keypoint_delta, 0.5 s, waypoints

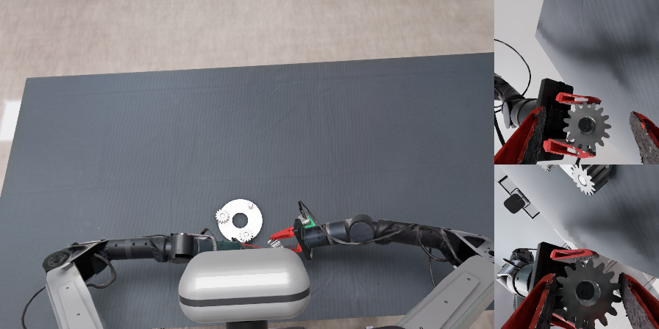R 68 1071 213, -90 43 -8, 39 70 -59, 42. L 26 1071 189, 90 43 1, -38 78 50, 62. Camera 1193, -2 92 39, 100 2 0

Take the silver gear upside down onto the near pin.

R500500500506511491494489510 L527500519497503502501496497
